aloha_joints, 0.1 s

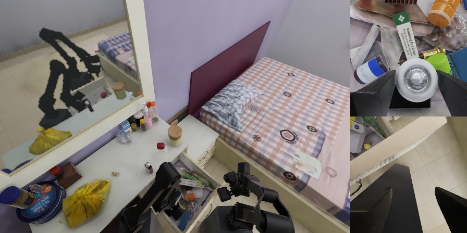R joints -16 74 15 -25 -3 -31, 141 -263 -51, 10 2 -100, 25 -97 1, 56. L joints -54 135 14 51 0 -5, 126 58 -165, 21 -27 -94, -76 -65 2, 48. Camera -97 46 885, 64 -1 -77, -2 -100 0
[-0.945, 2.357, 0.245, 0.889, -0.007, -0.081, 0.56, -0.282, 1.299, 0.257, -0.439, -0.047, -0.533, 0.65]

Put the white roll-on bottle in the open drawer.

[-0.945, 2.411, 0.260, 0.930, -0.007, -0.082, 0.48, -0.282, 1.299, 0.257, -0.439, -0.047, -0.533, 0.65]
